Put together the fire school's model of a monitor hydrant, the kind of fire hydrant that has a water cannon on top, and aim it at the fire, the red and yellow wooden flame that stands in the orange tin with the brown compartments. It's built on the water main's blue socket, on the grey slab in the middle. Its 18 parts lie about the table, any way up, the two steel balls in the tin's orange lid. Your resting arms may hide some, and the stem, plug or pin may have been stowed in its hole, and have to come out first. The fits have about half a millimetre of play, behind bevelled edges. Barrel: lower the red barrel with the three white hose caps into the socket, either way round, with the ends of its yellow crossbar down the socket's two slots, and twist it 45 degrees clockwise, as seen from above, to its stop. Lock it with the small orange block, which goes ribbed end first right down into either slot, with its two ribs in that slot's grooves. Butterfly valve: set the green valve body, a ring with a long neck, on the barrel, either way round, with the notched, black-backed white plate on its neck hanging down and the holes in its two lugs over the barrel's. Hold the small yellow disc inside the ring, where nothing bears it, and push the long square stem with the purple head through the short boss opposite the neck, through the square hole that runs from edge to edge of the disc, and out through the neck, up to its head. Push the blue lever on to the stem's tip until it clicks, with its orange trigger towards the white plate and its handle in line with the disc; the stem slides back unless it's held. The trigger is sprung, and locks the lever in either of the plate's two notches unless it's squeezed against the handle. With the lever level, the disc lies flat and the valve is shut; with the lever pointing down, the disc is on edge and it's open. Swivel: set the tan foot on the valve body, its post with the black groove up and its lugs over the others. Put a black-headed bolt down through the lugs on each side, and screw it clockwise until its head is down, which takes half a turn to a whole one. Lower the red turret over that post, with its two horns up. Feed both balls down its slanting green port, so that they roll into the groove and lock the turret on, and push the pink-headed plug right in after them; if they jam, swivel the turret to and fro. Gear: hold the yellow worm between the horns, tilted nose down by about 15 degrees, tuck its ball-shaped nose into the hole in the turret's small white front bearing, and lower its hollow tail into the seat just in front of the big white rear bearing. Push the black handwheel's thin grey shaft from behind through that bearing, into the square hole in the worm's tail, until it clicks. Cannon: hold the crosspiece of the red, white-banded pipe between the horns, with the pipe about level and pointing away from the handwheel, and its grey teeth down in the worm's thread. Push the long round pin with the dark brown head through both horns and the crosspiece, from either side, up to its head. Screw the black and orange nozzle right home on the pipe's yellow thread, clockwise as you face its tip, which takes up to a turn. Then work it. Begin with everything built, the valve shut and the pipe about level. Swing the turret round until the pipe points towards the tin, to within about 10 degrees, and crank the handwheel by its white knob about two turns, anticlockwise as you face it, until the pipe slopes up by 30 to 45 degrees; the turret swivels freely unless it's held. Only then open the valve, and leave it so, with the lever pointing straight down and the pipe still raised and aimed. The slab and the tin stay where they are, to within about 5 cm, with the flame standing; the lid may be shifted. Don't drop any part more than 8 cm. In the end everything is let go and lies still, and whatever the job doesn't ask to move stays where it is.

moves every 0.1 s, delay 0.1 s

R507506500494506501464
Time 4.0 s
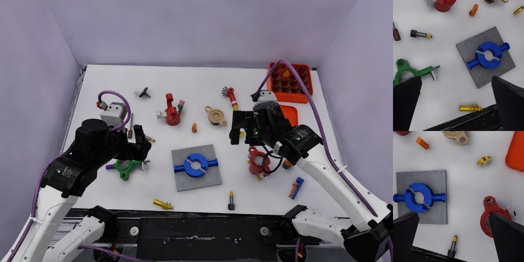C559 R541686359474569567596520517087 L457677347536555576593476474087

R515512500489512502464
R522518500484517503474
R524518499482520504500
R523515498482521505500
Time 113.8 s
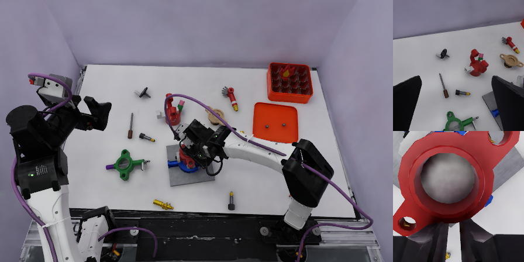C559 R506724352469592526557496582012 L434642359528514595596492473087

R499499495
R499499496
R499500497
R499500498
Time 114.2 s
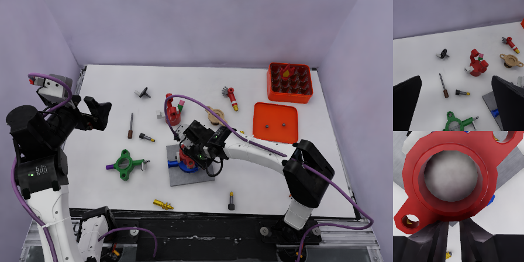C559 R506724351469592525557497582012 L434642359528514595596492473087

R499500498
R499500498
R499500498
R499500498
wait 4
R498500500
R497500499
R497502499
R498504499
R498506500
R498507499
R498509499
R499511500
R499511500
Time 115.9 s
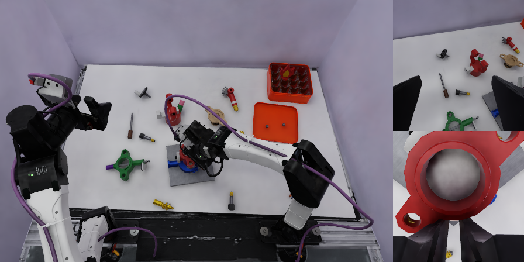C559 R506724350468592525557498582012 L434642359528514595596492473087

R499511500
R499511500
R499511500
R499511500
R499511500
R499511500
R499510500
R499510500
R499511500
R499511500
R499511500
R499510500
R501507499
R502504499499500499490
R501501499
R500499499
R497499501
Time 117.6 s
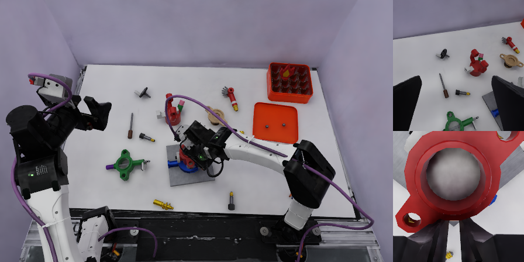C559 R506724350468591525557498582012 L434642359528514595596492473087

R494498503
R492498506
R493499508
R493500509
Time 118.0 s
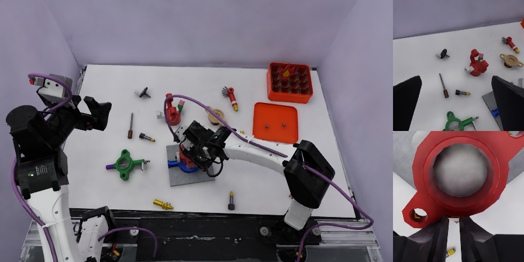C559 R506724349469592522556499583012 L434642359528514595596492473087

R493500510
R493500510
R493500510
R493500510
R493500510503500502490
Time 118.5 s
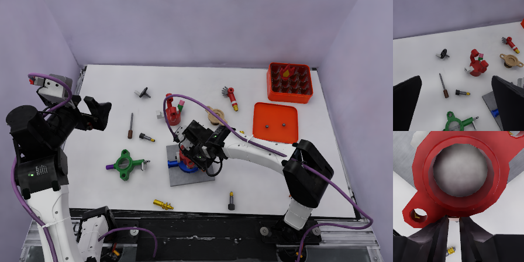C559 R506724349470593521556500583012 L434642359528514595596492473087

R493500510503500502490
R493500510503500503490
R493500510503500503490
R493500510503500503490
R493500510503500503490
R493500510503500503490
R493500510503500503490
R493500510503500503490
R492501511504500503490
R491502511504500503490
R492504511504500503490
R492506511504500503490
R492507511504500503490
R492509511504500503490
R493511511503500502490
R495513510503500502490
R495513510503500502490
R495513510503501502490
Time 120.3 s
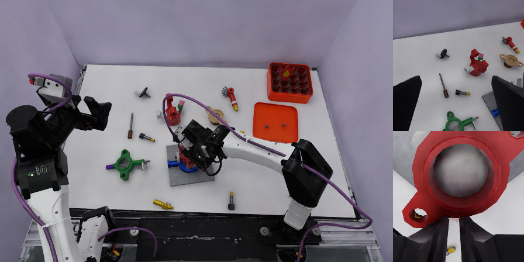C559 R506724348470593521556500583012 L434642359528514595596492473087

R496513510503501502490
R496513510503501501490
R497513510503501501490
R497513510503501501490
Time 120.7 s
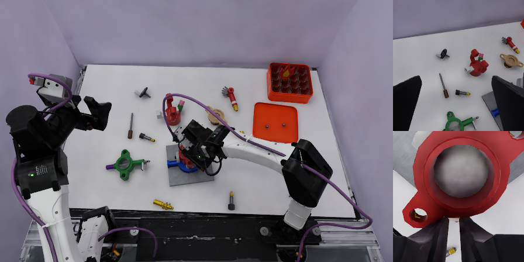C559 R505724348469593520556500583012 L434642359528514595596492473087

R497513510503501501490
R497513510503501501490
R497513510503501501490
R497513510503501501490
R497513510503501501490
R497513510503501501490
R497513510503501501490
R502507504502501500490
R506502498500500498490
R509496495
R511491493
R517488489
R522485486
R529485486
R537489488502503496490
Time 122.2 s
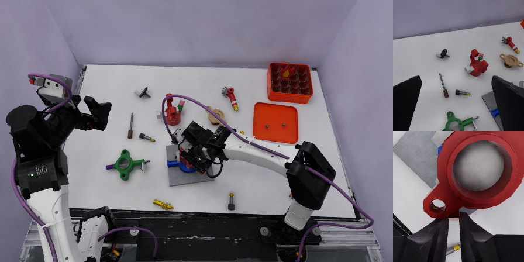C559 R504721344465592518553504585012 L434642359528514595596492473087

R538496495502505493490
R539498497502505492490
R538500498502505491490
R540502497502505491490
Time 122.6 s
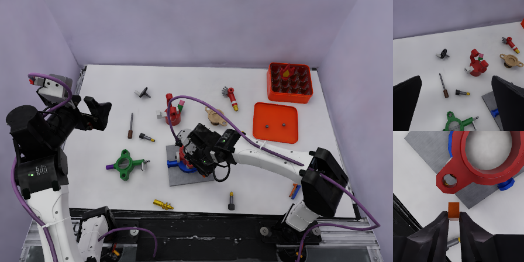C559 R507718341462591517552506585012 L434642359528514595596492473087

R538501499503505491490
R535500501503505492490
R534501502503505492490
R535502501503506491490
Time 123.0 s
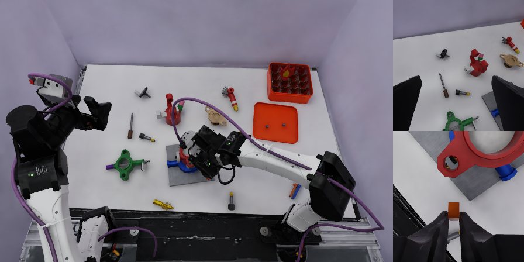C559 R510717338462591516552506585012 L434642359528514595596492473087

R536502501503506491490
R535501501503506491490
R533502503504505491490
R531504505503505491490
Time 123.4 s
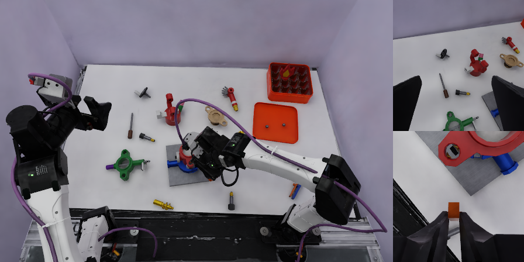C559 R512716337462591516552507585012 L434642359528514595596492473087

R529505506503505491490
R528505506503505491490
R528505506503505491490
R528505506503505491490
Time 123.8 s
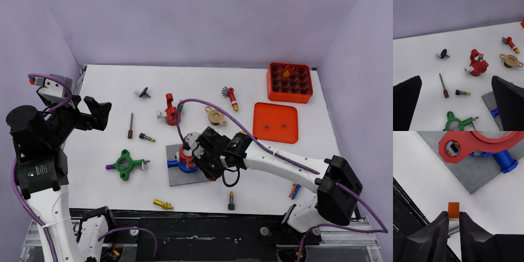C559 R512715337461591516552507585012 L434642359528514595596492473087

R526504507504505492490
R520502508504504493490
R513501508504503495490
R506501506503501497490
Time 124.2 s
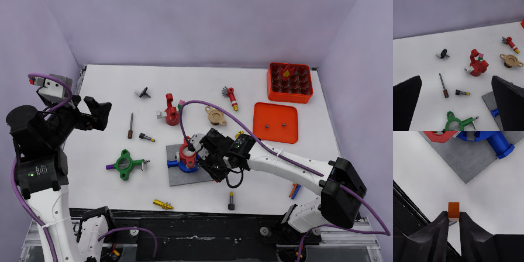C559 R518716336467593518555503584012 L434642359528514595596492473087

R502501504
R499501502
hold
R498501500
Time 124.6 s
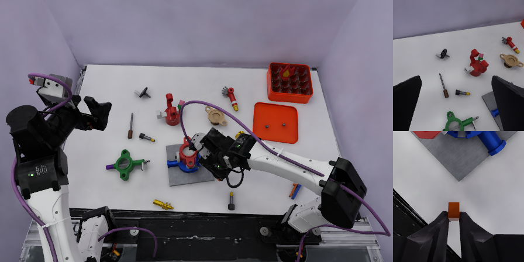C559 R520716337470593520556500583012 L434642359528514595596492473087

R498501500
R498501500
R498500500
R498500500
R498500500
R498500500
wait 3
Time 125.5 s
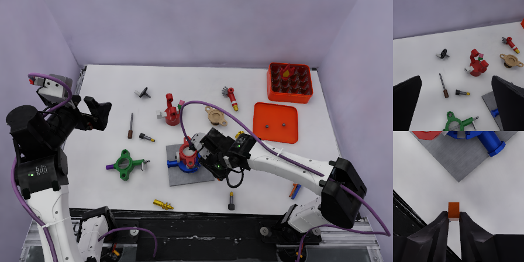C559 R519716338469593520555500583012 L434642359528514595596492473087

hold
R504500497503501504490
R508499495505501509490
R508498496509501513490
R500493502512502518490
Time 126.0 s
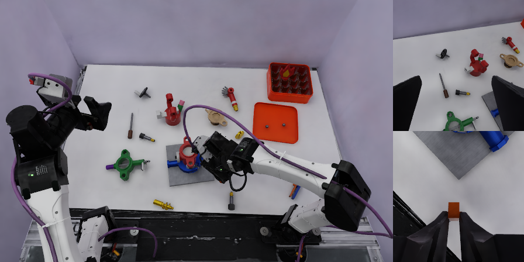C559 R522719336468592522555500583012 L434642359528514595596492473087

R489493510514502522490
R483497514515502523490
R478499518516502524490
R473497521517501526490
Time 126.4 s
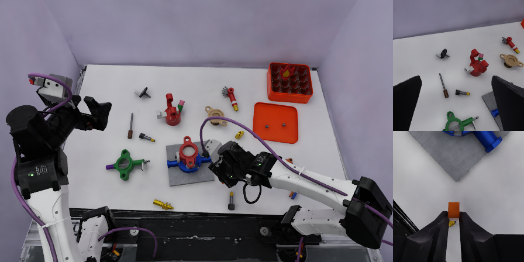C559 R524720336456584531556499583012 L434642359528514595596492473087

R468494525518502529490
R466491527518502529490
R468485524516501525490
R467481523513501522490
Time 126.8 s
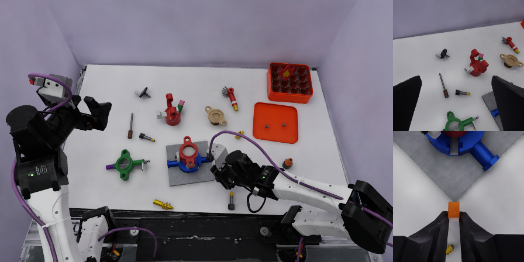C559 R521726339443571541557499582012 L434642359528514595596492473087

R470482520511500518490
R475486517508500515490
R480490513507500513490
R482490512506501512490
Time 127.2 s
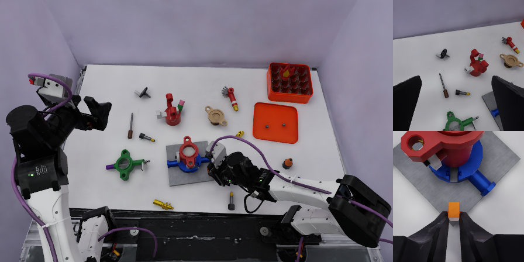C559 R514725344433556548558499582012 L434642359528514595596492473087

R483490510505500511490
R483491510505501511490
R484491509505501510490
R487491507503500509490
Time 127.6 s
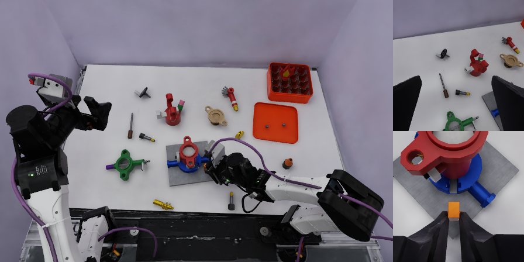C559 R512726346430550550558499582012 L434642359528514595596492473087

R490490506502500507490
R492489505502501506490
R493491503501500505490
R494493502501500505490
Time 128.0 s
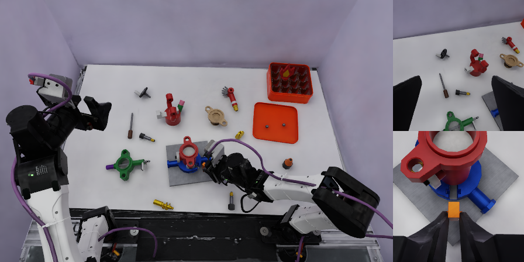C559 R510725347428547551558499581012 L434642359528514595596492473087

R494493502500500504490
R495495502500500504490
R496497501
R497498501
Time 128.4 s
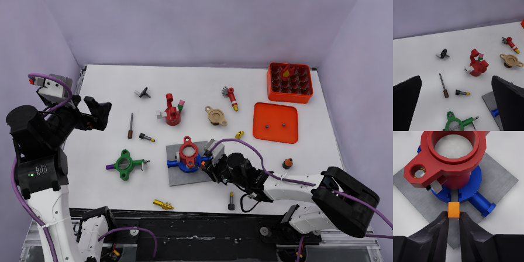C559 R509724348427545552558500581012 L434642359528514595596492473087

R499498500
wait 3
R497498503
R494498505
R492498507
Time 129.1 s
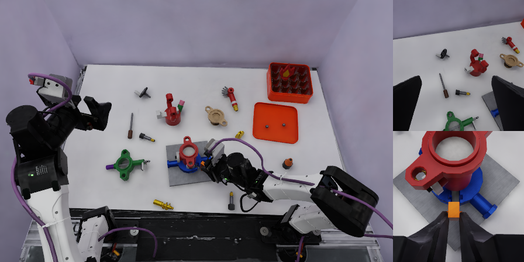C559 R509724348427544552558501581012 L434642359528514595596492473087

R489497508
R490494507
R490493508502500502490
R490493508503500502490
